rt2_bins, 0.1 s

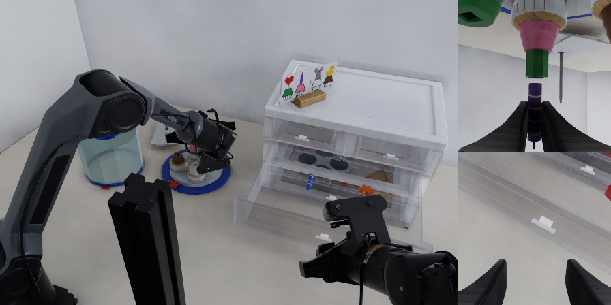R 218 -155 148, 59 38 -71, 54 -84 -1, 46. L 497 236 107, 68 59 -44, -66 75 -1, 9. Camera -199 -140 657, 72 30 -62, 38 -93 0

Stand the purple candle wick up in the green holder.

0 128 128 128 128 128 128 136 128 127 130 128 128 128 244
